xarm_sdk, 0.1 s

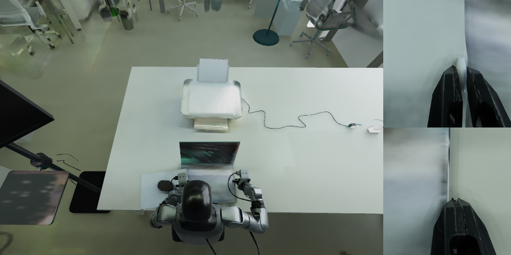R 238 -241 13, 53 23 -81, 5 -97 -24, 0. L 216 69 34, 63 -7 -77, 14 -97 20, 9. Camera -92 21 1204, 51 2 -86, 3 -100 -1
right.set_servo_cartesian([238.0, -240.9, 12.9, -163.6, -31.9, -5.9])
right.set_gripper_position(0)
left.set_servo_cartesian([215.8, 69.3, 33.7, 165.6, -37.0, 16.8])
left.set_gripper_position(93)

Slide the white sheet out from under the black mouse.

right.set_servo_cartesian([235.3, -238.4, 9.4, -156.2, -29.1, -8.2])
left.set_servo_cartesian([215.9, 69.5, 33.7, 165.6, -37.0, 16.8])
left.set_gripper_position(0)
